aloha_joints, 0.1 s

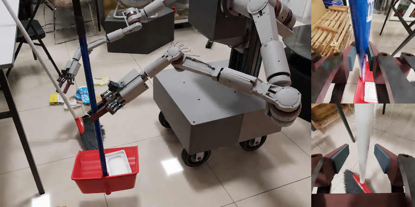R joints 147 -72 -126 -17 102 53 -75, 827 -296 358, 54 62 -57, 65 -74 -19, 50. L joints -122 -34 144 -123 -4 65 -72, 723 443 683, 85 2 -52, 4 -100 3, 19. Torso joints 182. Base. Camera 779 1176 1209, -28 -78 -56, -94 34 0
[-2.126, -0.595, 2.510, -2.154, -0.074, 1.131, -1.250, 0.24, 2.560, -1.249, -2.196, -0.295, 1.783, 0.919, -1.314, 0.64, 0.182, 0.000, 0.000, 0.000]

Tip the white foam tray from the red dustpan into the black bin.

[-2.142, -0.586, 2.503, -2.146, -0.100, 1.121, -1.237, 0.00, 2.558, -1.243, -2.196, -0.317, 1.780, 0.920, -1.299, 0.64, 0.182, 0.000, 0.000, 0.000]
